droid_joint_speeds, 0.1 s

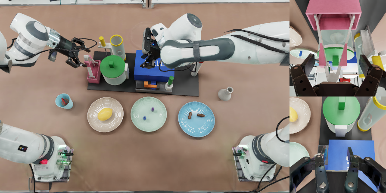R joints 24 19 28 -116 29 157 -62, 414 41 202, 2 54 -84, 100 -5 -1, 46. L joints -18 1 9 -139 -55 128 -52, 454 337 165, -6 -64 -77, 100 -9 0, 85. Camera -81 26 1034, 34 1 -94, 0 -100 -1

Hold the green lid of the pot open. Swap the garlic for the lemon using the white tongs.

[0.37, 0.30, -0.24, 0.47, -0.32, -0.10, 0.40, 0.45, -0.10, -0.11, -0.21, -0.04, 0.86, 0.36, -0.95, 0.00]
